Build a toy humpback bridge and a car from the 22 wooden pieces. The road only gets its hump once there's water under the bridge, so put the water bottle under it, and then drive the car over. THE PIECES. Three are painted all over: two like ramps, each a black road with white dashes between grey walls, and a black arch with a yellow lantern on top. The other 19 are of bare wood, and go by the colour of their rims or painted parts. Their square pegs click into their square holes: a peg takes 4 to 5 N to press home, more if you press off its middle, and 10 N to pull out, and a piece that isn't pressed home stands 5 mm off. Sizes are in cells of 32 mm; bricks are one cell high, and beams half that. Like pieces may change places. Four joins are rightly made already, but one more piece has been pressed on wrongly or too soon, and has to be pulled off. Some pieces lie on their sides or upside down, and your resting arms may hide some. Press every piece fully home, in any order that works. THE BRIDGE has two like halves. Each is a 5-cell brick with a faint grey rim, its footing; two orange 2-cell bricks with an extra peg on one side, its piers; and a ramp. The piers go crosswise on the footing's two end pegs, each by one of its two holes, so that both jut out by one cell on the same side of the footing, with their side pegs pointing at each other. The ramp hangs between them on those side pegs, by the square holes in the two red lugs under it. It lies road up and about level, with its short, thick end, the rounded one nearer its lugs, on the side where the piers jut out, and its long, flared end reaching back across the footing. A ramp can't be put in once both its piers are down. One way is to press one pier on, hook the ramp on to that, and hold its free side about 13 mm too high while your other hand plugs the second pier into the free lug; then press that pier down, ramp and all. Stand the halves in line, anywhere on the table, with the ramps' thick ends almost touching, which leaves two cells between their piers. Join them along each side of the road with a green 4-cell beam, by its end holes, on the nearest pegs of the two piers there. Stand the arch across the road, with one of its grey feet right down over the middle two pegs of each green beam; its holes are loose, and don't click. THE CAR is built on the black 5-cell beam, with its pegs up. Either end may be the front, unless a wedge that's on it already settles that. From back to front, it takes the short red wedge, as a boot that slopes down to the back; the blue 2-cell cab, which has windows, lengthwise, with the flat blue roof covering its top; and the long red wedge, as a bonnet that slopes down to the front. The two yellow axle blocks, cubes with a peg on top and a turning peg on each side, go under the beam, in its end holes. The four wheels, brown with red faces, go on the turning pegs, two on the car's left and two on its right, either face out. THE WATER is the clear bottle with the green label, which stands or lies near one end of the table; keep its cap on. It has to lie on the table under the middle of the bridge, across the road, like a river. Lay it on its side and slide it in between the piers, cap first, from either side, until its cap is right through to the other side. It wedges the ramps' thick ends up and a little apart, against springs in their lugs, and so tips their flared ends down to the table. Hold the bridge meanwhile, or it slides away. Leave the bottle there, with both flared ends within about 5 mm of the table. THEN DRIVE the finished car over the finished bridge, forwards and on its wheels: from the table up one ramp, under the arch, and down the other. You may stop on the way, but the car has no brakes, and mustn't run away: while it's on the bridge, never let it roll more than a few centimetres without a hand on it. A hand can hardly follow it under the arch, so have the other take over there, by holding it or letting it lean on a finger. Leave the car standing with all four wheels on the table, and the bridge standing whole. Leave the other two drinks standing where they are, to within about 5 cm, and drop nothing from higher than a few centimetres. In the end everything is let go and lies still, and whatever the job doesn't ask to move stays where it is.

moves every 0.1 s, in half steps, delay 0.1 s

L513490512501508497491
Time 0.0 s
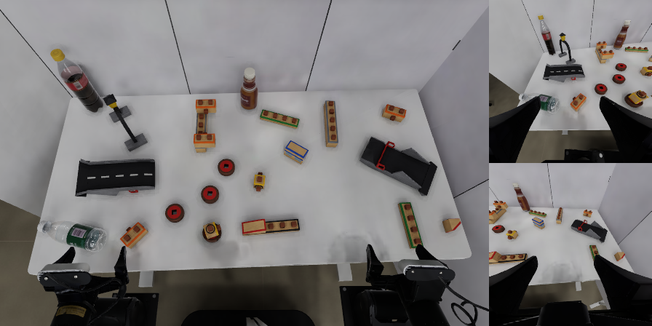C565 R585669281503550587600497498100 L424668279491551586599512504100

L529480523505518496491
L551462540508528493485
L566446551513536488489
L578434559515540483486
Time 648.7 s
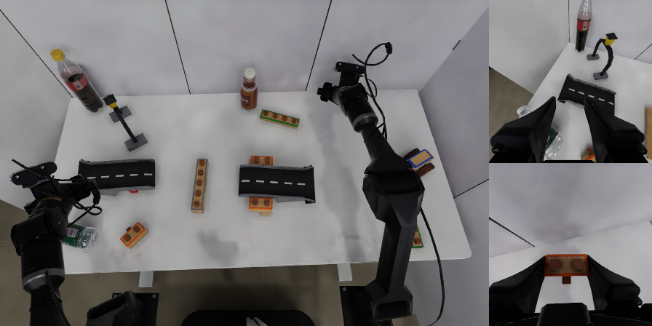C565 R576695406513575565598502479063 L398669319470568567591501541047

R413494483493494499490
R413496482493496499490
R414498479495496498490
R415498476495496498490
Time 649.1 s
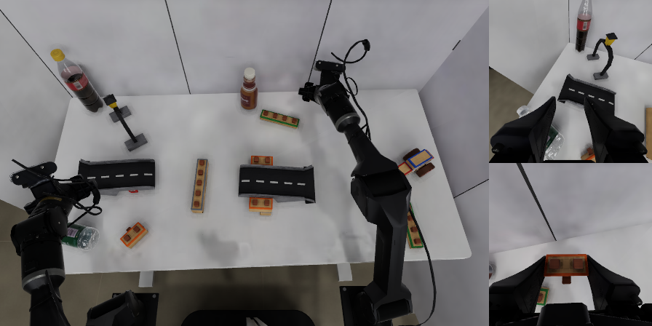C565 R561693404511576564598501482063 L398669319470568567591501541047

R416504474495496498490
R418510473495496498490
R418516473495496498490
R419522470
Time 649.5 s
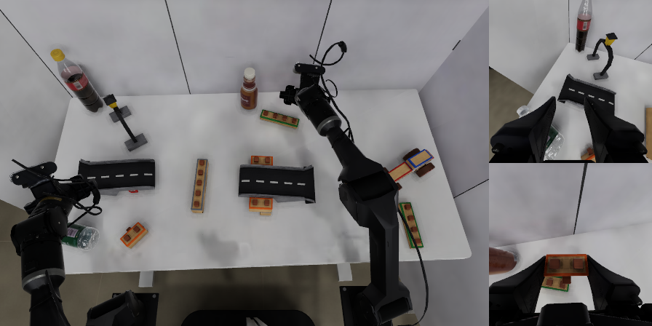C565 R547693400509576564599501486063 L398669319470568567591501541047

R418522469497498497490
R420522468498498496490
R421522465498496496490
R422520463
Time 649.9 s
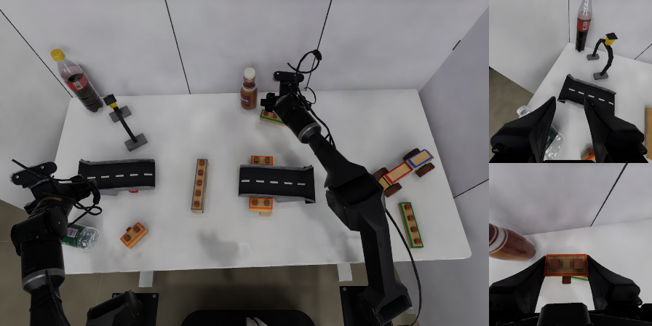C565 R533695396507576564599500488063 L398669319470568567591501541047

R422522463498496496490
R422522458
R424522457501498497490
R426518457501498497490
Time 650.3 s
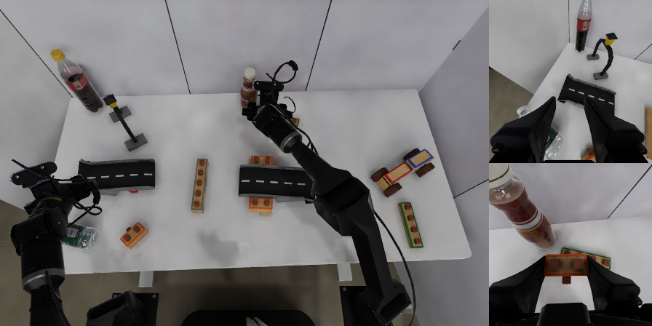C565 R519698390506576565600500491063 L398669319470568567591501541047

R427518454503496497490
R430522451500496496490
R431524448500498496490
R432526445500498496490
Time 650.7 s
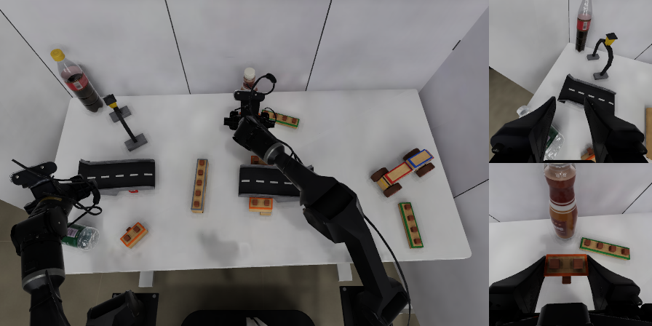C565 R506698384503574568600501495063 L398669319470568567591501541047

R434524445502498495490
R440520449502498495490
R464516465
R473516470500500496490
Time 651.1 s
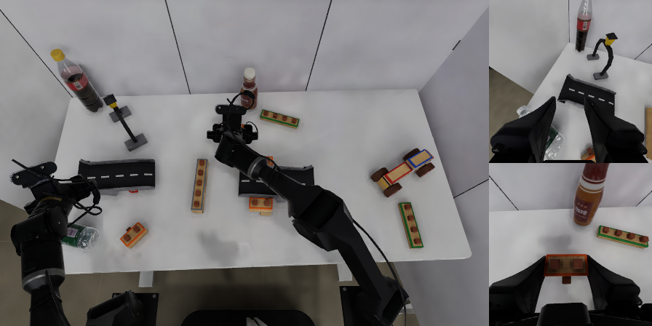C565 R494701375501572569600501498063 L398669319470568567591501541047

R475512471
R476510473503500497490
R476512473
R483512479
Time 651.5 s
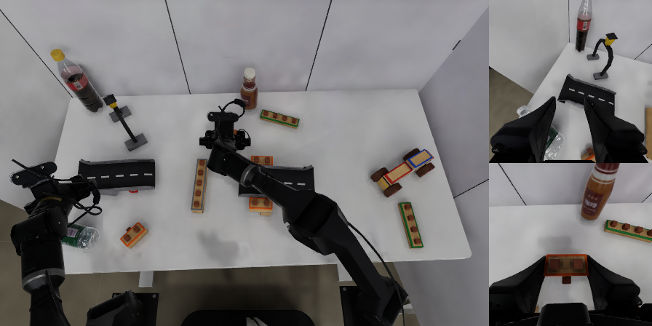C565 R489702372500571570600502499063 L398669319470568567591501541047

R494520485
R501524491498502494490
R504526494
R504530494
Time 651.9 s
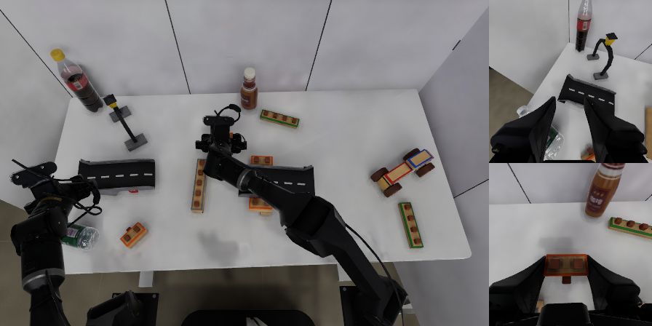C565 R487703370499571571600502499063 L398669319470568567591501541047

R504530494
R502530495
R502524495
R502520495
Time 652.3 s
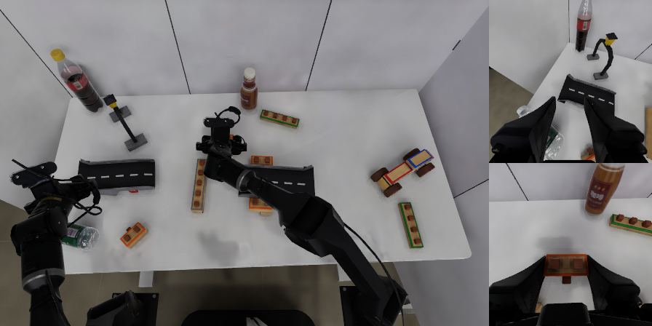C565 R487706370500571571600502498063 L398669319470568567591501541047

R504516494
R504514494
R504514494
R504514494
R504514494
R504512494
R504512494
R504512494
R504512494
R504512494
R504512494
R502510495
R502508495
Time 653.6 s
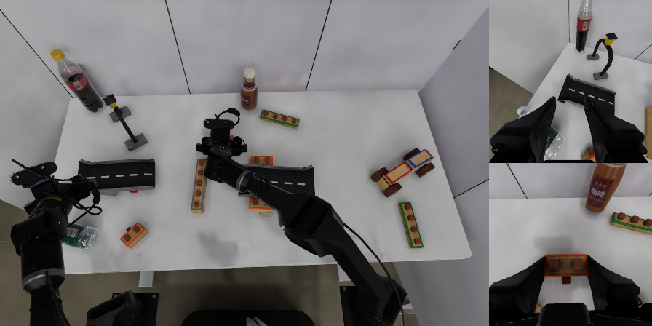C565 R487707370500571570600501499063 L398669319470568567591501541047

R503506497
R504504498
R504504498
R504502498
R504504498
R504504498
R504504498
R504504498
R504504498
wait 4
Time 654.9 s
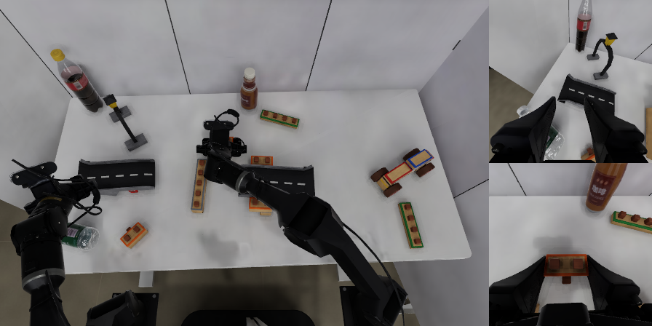C565 R487708369501571570600500499063 L398669319470568567591501541047

hold
R498504501500498500490
R498510501
R498514501
R498516501502498499490
R496510502
R494506500
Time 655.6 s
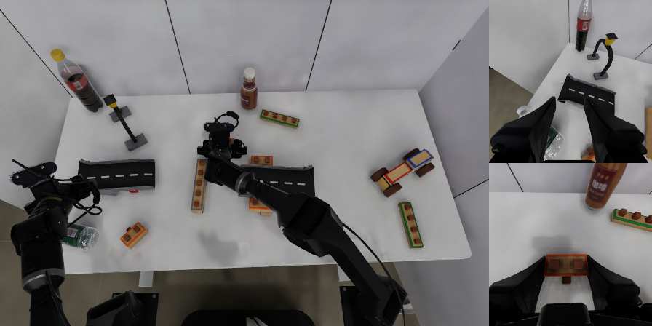C565 R488710369502571570600499499063 L398669319470568567591501541047

R496506500500498500517
R496506500498498501517
R496506500498498501512
R496504500
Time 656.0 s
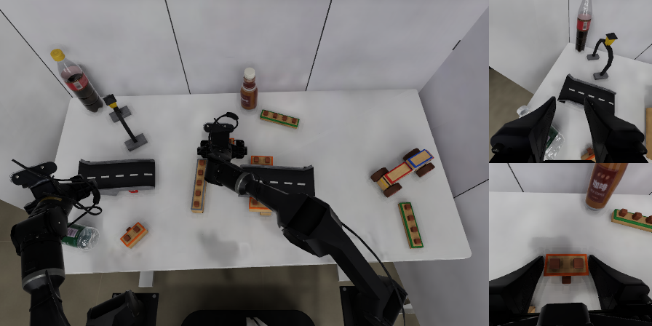C565 R488710369502571571600498499079 L398669319470568567591501541047

R496502500
R496500500
R496500500
R496500500
R496500500
R496500500
R496500500
R496500500
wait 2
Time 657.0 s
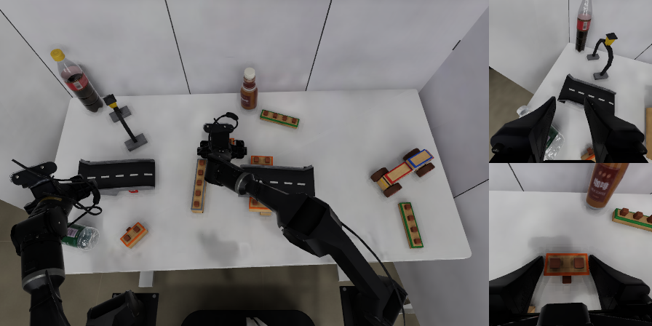C565 R487710369502571570600498499079 L398669319470568567591501541047

R499478487 L514498524497506497510
R500456474 L529498549493512492510
R516440476 L541498568489516489512
R530432483497502499500 L549504573487516488508
R542438492 L550506570487516488500
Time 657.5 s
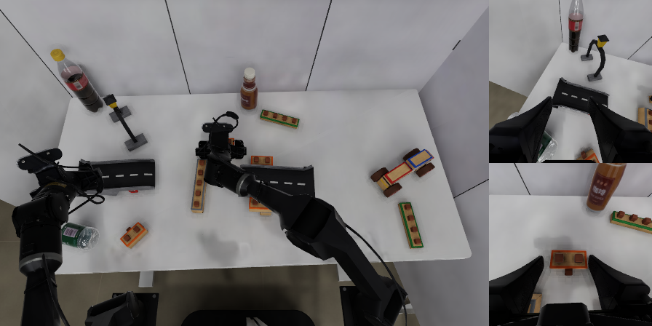C565 R487705366499571570600500501079 L402668327476571566594498535062

R559448502495504498500 L555510566487514490508
R574454511494504496500 L559514565485514491508
R581456519494506496500 L561516564485514491500
R562468516495504498500 L543512543489510494500
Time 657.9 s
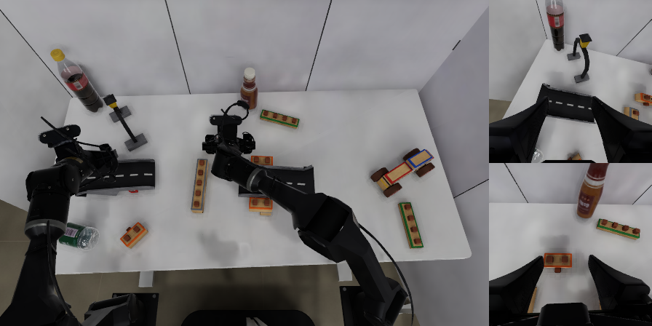C565 R494696366500573569600499501079 L411669339486577563596495527071

R563468511495504498500 L546514539490510496508
R570466508495504498500 L557516544489510494508
R580460511495504498500 L567520553487512495500
R562468509 L549516536490508496500
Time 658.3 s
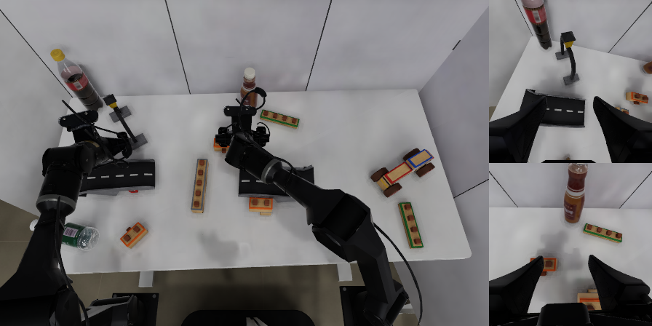C565 R504691368502575567600498499079 L419671347492580559597493522078

R563468507496502502500 L552520533490508497507
R568468503 L559522534488508498507
R577462503496502502500 L571524542488510496500
R559468506 L553520528490508497500
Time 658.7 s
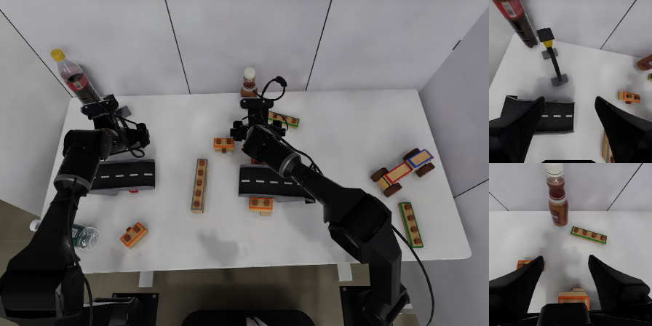C565 R514686369503576565600498498079 L428673354497583555598492517084

R559468502 L555522525488508498500
R565468495496500502500 L562524524488508498500
R577464492 L575528530487510499500
R559470497 L556524520491508499500
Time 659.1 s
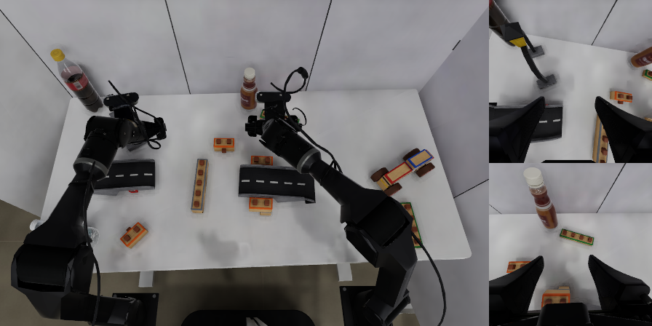C565 R524681369503577563600498498079 L438677359500586550599492513084

R560470493 L558524515492508501500
R565470489 L565526517490508502500
R574466485499500503500 L577530520489508500500
R557472492 L559524513492506501500
